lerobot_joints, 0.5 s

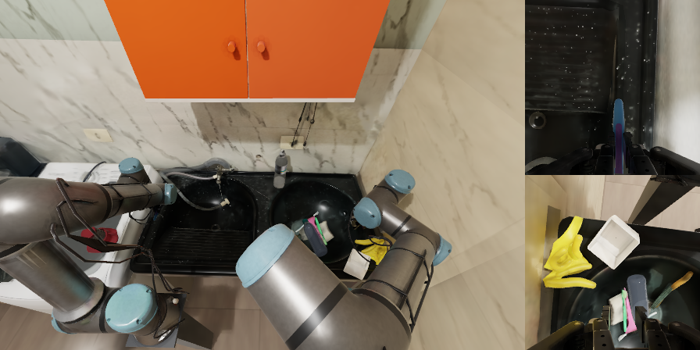R joints 40 -114 136 -114 -86 -56, 310 -439 202, 8 1 -100, -12 99 0, 33. L joints 91 -79 128 -140 -88 0, 434 460 77, 1 3 -100, -3 100 3, 12. Camera -120 -48 971, 67 0 -75, 2 -100 2
{"right_j1.pos": 40.4, "right_j2.pos": -114.5, "right_j3.pos": 136.2, "right_j4.pos": -114.2, "right_j5.pos": -85.9, "right_j6.pos": -56.4, "right_grip.pos": 38, "left_j1.pos": 91.0, "left_j2.pos": -79.0, "left_j3.pos": 128.3, "left_j4.pos": -139.6, "left_j5.pos": -88.3, "left_j6.pos": -0.3, "left_grip.pos": 14}

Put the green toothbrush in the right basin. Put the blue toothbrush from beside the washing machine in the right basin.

{"right_j1.pos": 40.4, "right_j2.pos": -114.5, "right_j3.pos": 136.2, "right_j4.pos": -114.2, "right_j5.pos": -85.9, "right_j6.pos": -56.4, "right_grip.pos": 38, "left_j1.pos": 80.6, "left_j2.pos": -83.3, "left_j3.pos": 130.6, "left_j4.pos": -137.2, "left_j5.pos": -88.5, "left_j6.pos": -10.8, "left_grip.pos": 0}
